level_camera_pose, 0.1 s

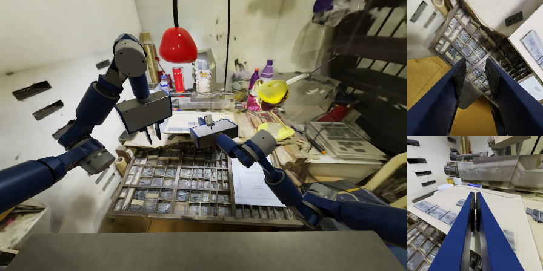R -17 356 496, -38 24 89, 92 1 39, 1. L -193 358 388, -9 99 10, 75 0 66, 30. Base. Head 0 42. Camera 513, -1 67 75, 100 1 0
R496589374462524589592501539001 L452590347491599510575500566030 B500500500 E500500

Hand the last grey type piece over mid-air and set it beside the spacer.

R496589375462524589592501539000
